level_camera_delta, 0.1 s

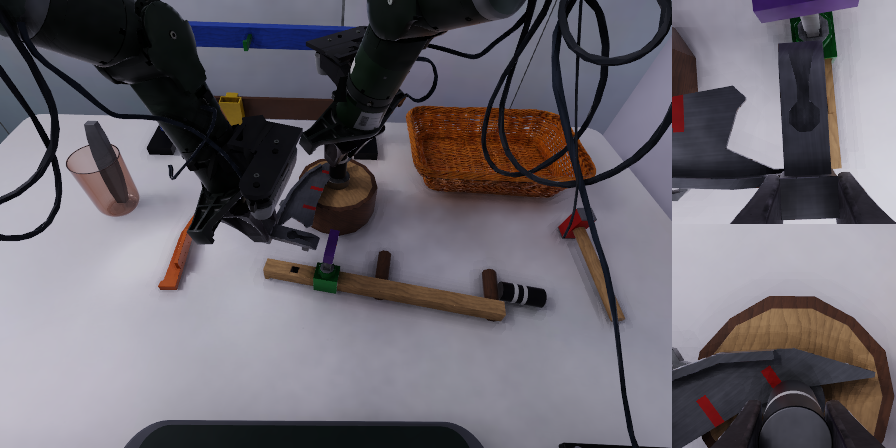R 17 322 415, -23 94 25, 74 0 68, 26. L -80 346 296, 33 94 -6, -24 2 -97, 24. Camera 439, 2 76 65, 100 -3 0

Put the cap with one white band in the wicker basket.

R501472499500500500474 L500500500500500500476
